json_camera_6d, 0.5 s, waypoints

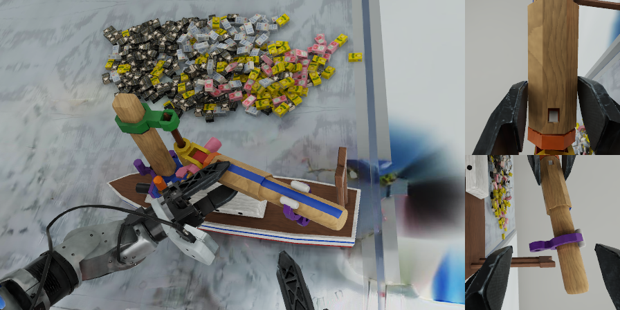R 69 139 583, -23 -81 54, -21 -50 -84, 65. L -4 29 660, 84 -54 3, 34 58 74, 36. Camera 717, -21 -55 -81
{"right": {"position": [0.069, 0.139, 0.583], "rotation": [-0.950, 0.306, 0.061, -0.214, -0.498, -0.840], "gripper": 0.065}, "left": {"position": [-0.004, 0.029, 0.660], "rotation": [0.421, 0.615, -0.666, 0.338, 0.575, 0.745], "gripper": 0.036}}

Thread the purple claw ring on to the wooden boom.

{"right": {"position": [0.069, 0.139, 0.583], "rotation": [-0.950, 0.306, 0.064, -0.215, -0.492, -0.844], "gripper": 0.066}, "left": {"position": [0.003, 0.010, 0.665], "rotation": [0.587, 0.440, -0.680, 0.415, 0.558, 0.719], "gripper": 0.000}}
